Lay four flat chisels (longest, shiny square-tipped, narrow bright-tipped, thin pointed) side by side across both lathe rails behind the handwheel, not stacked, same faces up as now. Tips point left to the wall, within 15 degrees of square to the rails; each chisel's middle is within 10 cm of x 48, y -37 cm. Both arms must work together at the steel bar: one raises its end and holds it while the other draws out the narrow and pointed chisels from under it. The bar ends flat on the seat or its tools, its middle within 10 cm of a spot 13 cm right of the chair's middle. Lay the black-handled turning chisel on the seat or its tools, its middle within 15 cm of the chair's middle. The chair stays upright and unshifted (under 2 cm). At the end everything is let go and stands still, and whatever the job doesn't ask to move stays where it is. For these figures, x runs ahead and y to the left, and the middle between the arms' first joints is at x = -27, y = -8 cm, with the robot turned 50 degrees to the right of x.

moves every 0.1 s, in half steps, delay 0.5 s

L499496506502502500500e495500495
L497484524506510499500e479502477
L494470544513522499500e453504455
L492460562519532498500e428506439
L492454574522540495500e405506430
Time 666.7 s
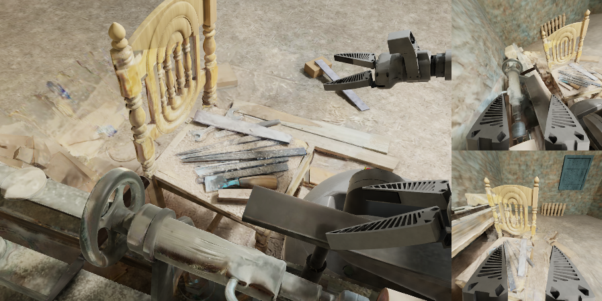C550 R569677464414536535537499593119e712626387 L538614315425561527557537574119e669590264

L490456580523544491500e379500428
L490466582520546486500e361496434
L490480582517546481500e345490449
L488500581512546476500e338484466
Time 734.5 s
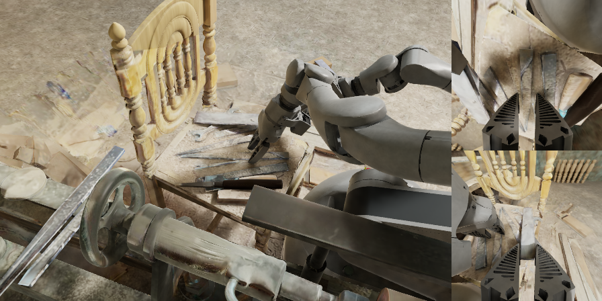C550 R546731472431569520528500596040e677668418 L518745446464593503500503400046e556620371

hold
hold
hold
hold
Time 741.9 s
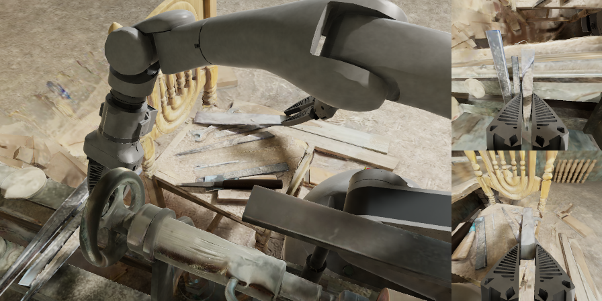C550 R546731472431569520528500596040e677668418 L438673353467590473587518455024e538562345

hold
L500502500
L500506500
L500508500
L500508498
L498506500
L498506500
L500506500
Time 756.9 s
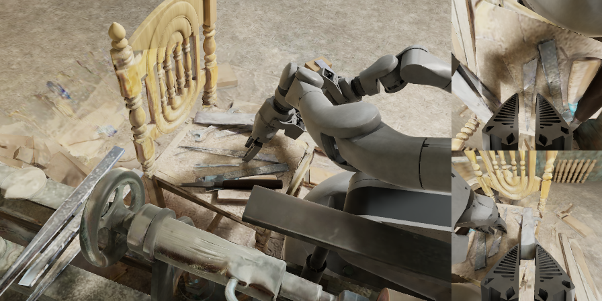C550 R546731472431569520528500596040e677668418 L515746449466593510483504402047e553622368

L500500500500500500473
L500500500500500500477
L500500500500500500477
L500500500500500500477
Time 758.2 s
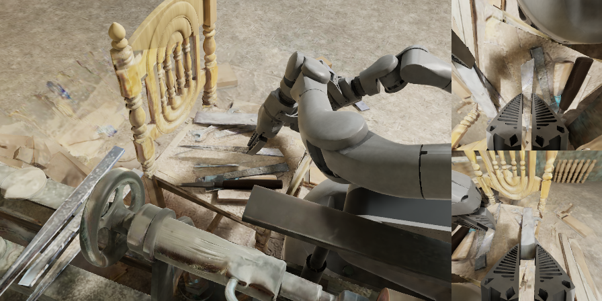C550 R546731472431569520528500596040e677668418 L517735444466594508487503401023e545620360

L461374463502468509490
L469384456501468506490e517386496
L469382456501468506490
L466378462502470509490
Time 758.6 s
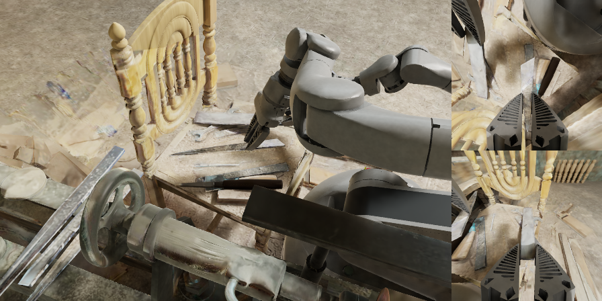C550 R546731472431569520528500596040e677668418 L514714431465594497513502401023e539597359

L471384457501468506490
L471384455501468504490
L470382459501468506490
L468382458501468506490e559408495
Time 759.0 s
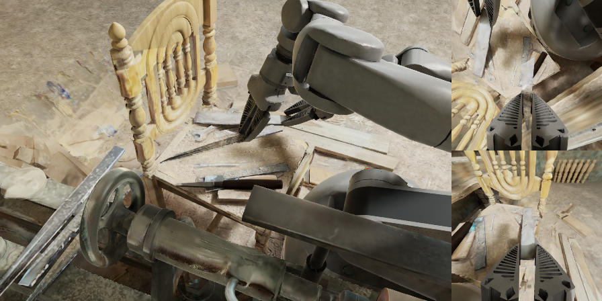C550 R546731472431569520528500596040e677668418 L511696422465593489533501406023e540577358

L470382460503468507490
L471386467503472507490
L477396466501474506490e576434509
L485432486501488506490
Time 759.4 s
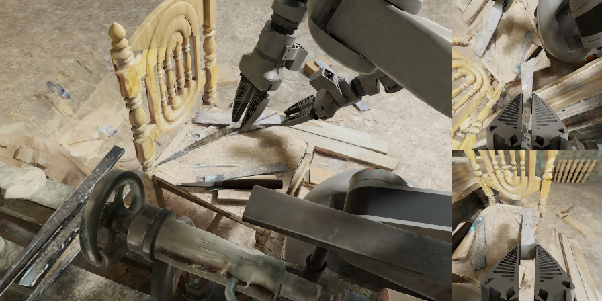C550 R546731472431569520528500596040e677668418 L506672411468592480556501417023e547556356

L488466506503500505490
L499492506
L499498504
L501498504
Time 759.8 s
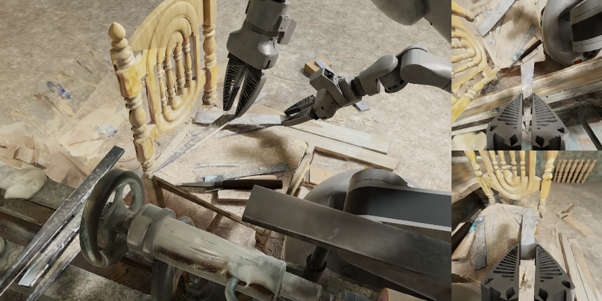C550 R546731472431569520528500596040e677668418 L502652400472592472574502433023e557542355

L501498504
L499498504
L500498502
hold
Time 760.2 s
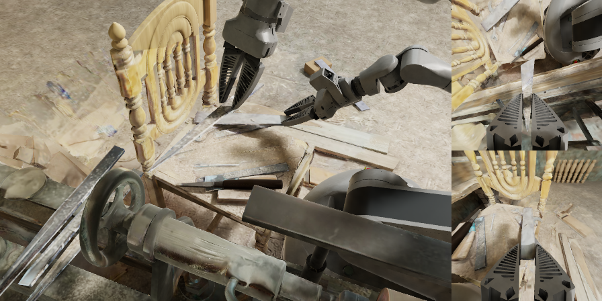C550 R546731472431569520528500596040e677668418 L501646399471591471576504435023e562538356

hold
hold
hold
L472510490502496500490e490508500
L401538455506488501490e458528486
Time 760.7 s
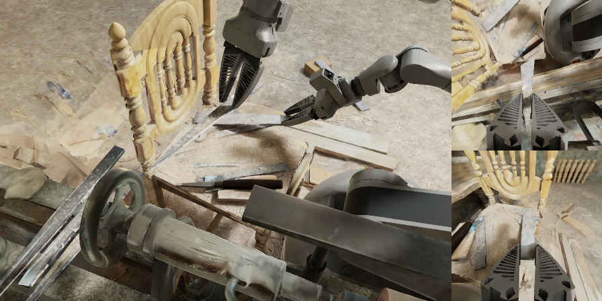C550 R546731472431569520528500596040e677668418 L501646400471591472575504435023e561539356

L322574397508478502490e421556470
L283606336508472502490e401578455
L290622293505472503490e404590446
L340614292502476502490e422582446
L410580353500486502490e451558460
L467538437e480524481
L497510487
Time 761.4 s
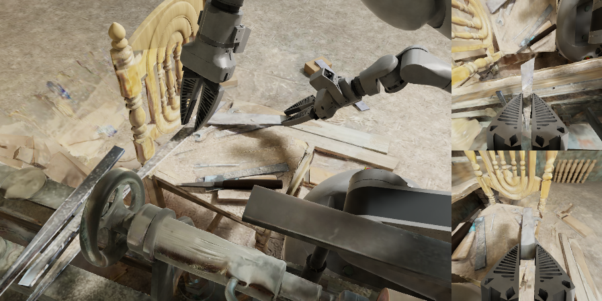C550 R546731472431569520528500596040e677668418 L475655385472592473582508443023e553545352

hold
hold
hold
hold
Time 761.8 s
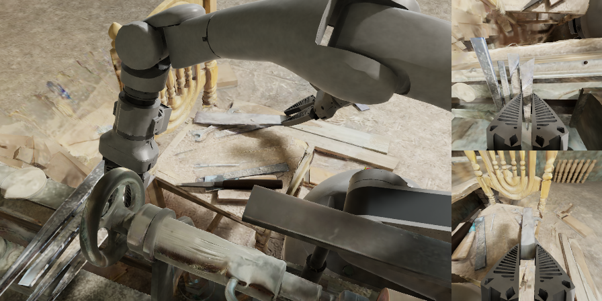C550 R546731472431569520528500596040e677668417 L447673351473591470588511454023e539558343

R502510500502500502490 L498502498
R504518501501500506490 L498504498
R507524497503500507490 L500506498
R509524496501500504490 L500506498
R509520496501500504490 L500504498
R507520495 L498504498
R507518495501500504490 L498504498
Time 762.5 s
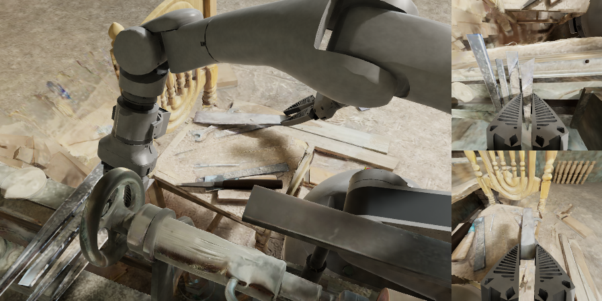C550 R546731473430568520528500596040e678668417 L447674351473592470588511455023e538559343

R507518495
R507516497502500502490 L498502500
R505516497502500502490
R505514495 L498502498
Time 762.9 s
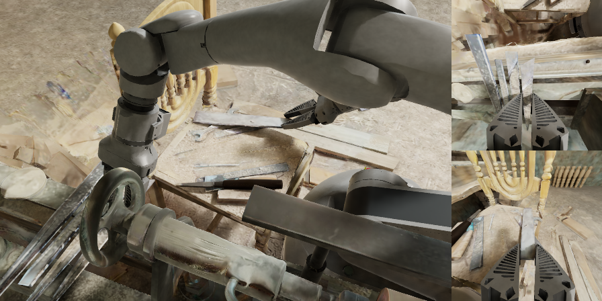C550 R546734473427565521528500596040e681666415 L447675351473592470588511454023e538559343

R507514495500500502490 Le504500511
R507514495 L500502498e504500511
R507514495500500502490 L501498506
R505514495 L501500504
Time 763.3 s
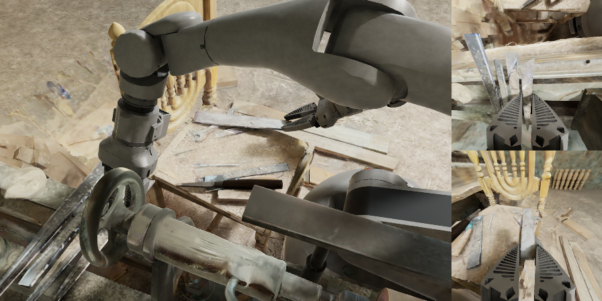C550 R547737473425562522528500596040e683665414 L447675351473592470588511454023e538560343

R505514495502500500490 L500502498
R505514495 L500504498
R507516495500500502490
R507514495
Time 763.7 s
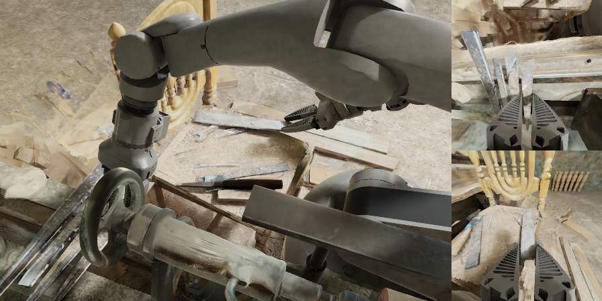C550 R547738473424561522528500596040e684665413 L447676350473591470588511455023e539560344

R507514495500500502490
R507514495 L500502500
R505514495 L500504500
R505512495
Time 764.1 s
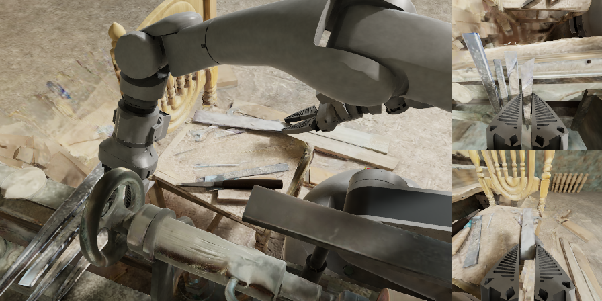C550 R547740473423559523528500596040e684665413 L447676351473591470588511455023e539560344

R505510495
R505508495
R505508495
R505508495
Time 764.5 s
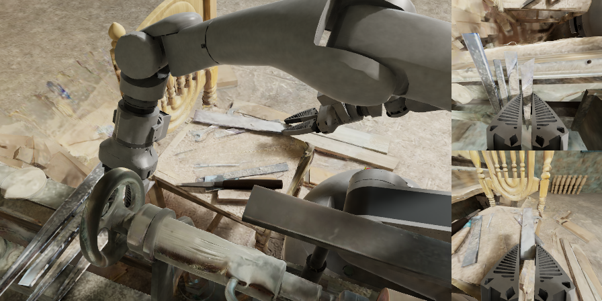C550 R547741473421558523528500596040e684664412 L446676351473591470588511455023e539560344

R505508497
R505506497
R503504497
R502502498
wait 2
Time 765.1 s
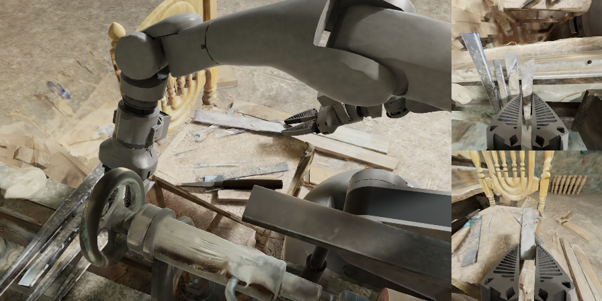C550 R547741472421558523528500596040e684664412 L447676351473591470588511455023e539560345

R500500500500500500519 L500500500500500500514
R500500500500500500519 L500500500500500500508
R500500500500500502519 L500500500500500500507
R500500500502500502505
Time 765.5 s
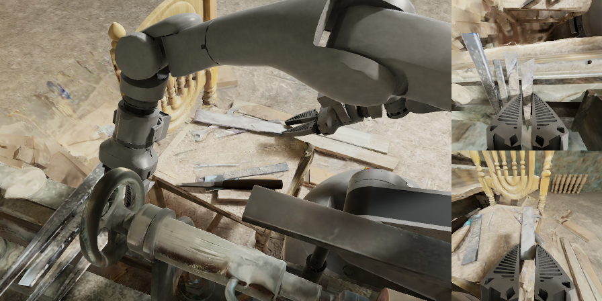C550 R548742472422558523528500596040e685664412 L447676351473591470588511455023e539560345

hold
hold
hold
R509470498 L504470501
R520438494 L508440502
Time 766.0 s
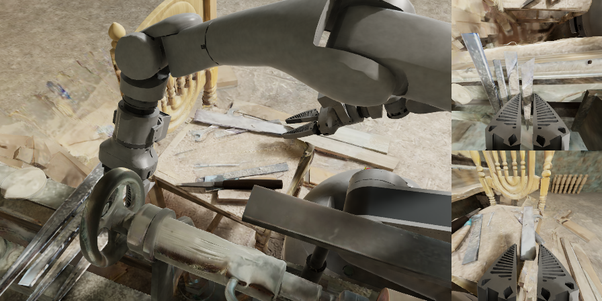C550 R548742472422558522528500596057e685664412 L446676351473591470588511455030e539560345

R538418494500500498507 L518416518500500500506
R550412489498500498507 L527408533502500500506
R550422487498500500506 L528416541502500500507
R548434486 L525426536500500500505
R530466492 L514458522
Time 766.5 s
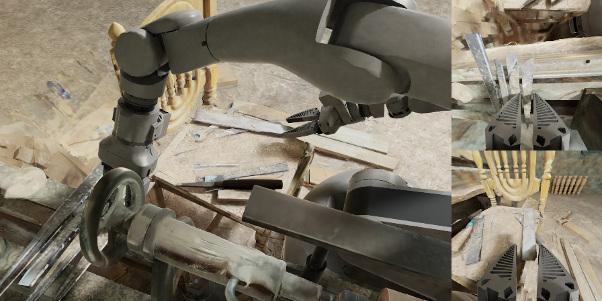C550 R549738471421557523528500596057e687663411 L447673351473591470588511455030e540558344

R513490497 L502482509
L502496500e506498510
hold
L499494504
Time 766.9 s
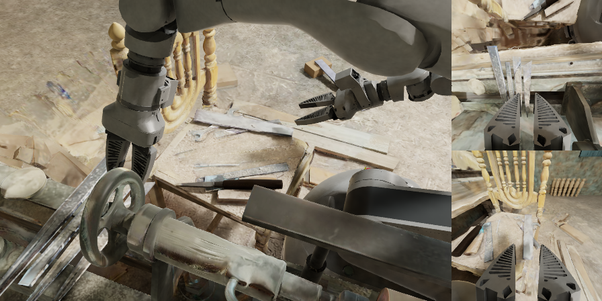C550 R557721469421557523528500596065e696657409 L452657356474592470588511455037e545550345

L499496504
hold
hold
hold
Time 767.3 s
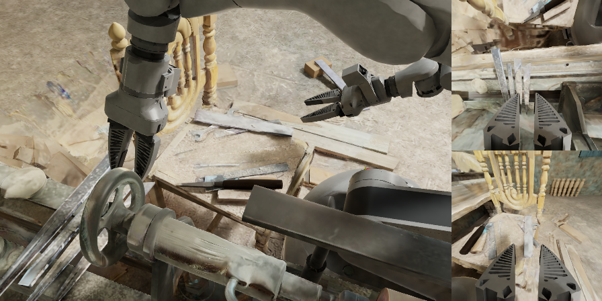C550 R559719468421558522528500596066e699654408 L453654358474592470589510455039e546548346

hold
hold
hold
hold
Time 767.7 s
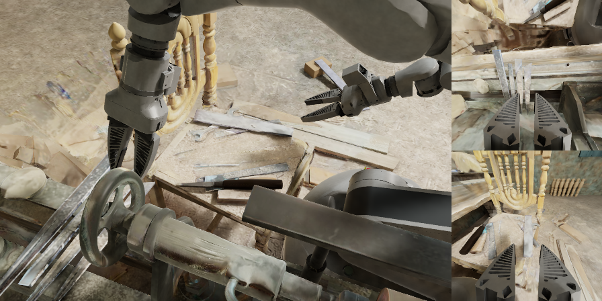C550 R560718469421558522528500596066e699654408 L453653358473592470588511455039e547548346

hold
hold
hold
hold
hold
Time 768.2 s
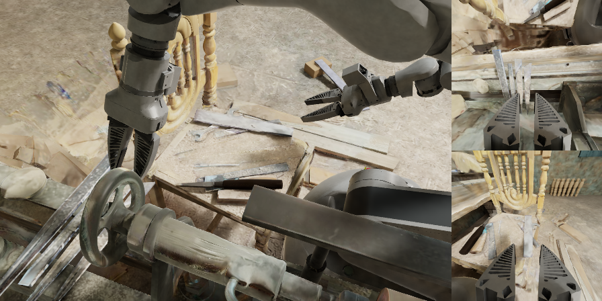C550 R560718469421558522528500596066e699654408 L453653358473592470588511455039e547547347

hold
hold
hold
hold
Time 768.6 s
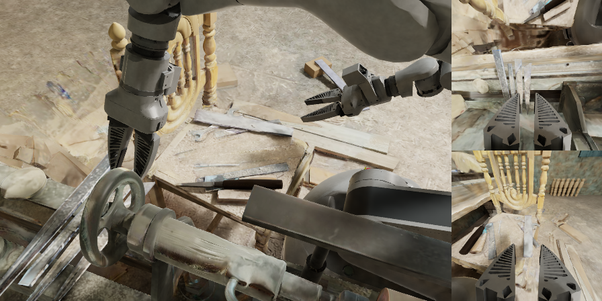C550 R560718469421558522528501596066e699654408 L453653358473592470588511455039e547547347

done
